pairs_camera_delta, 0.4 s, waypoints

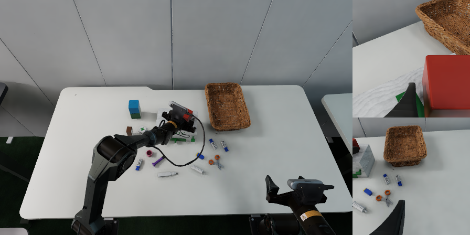R 343 198 684, -3 -45 89, 100 4 5, 98. L 42 -4 1007, 46 -32 83, 84 46 -29, 74. Camera 963, 1 -55 -84

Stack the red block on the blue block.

R: position x=+0 y=+0 z=+0 | L: position x=-1 y=-6 z=-1 rotation rx=+0.7 ry=+0.2 rz=-0.7 grip=-35
